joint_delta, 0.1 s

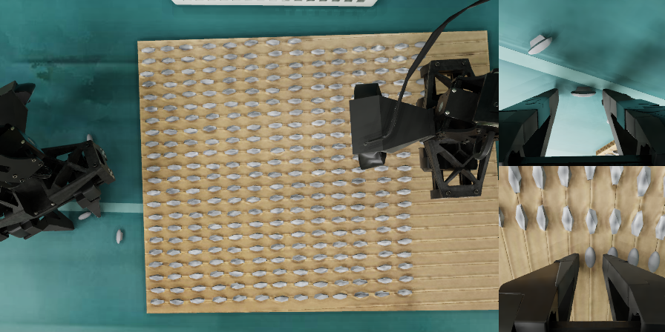R joints -15 3 42 4 46 -21, 63 -195 19, -5 -1 -100, 100 6 -5, 12. L joints 13 -9 64 -39 36 -74, -32 249 15, -34 -18 -92, 48 -88 -1, 29. Camera -5 10 686, 5 3 -100, 1 -100 -3

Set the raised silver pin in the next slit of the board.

R500500500500500500501 L487527501492494508499
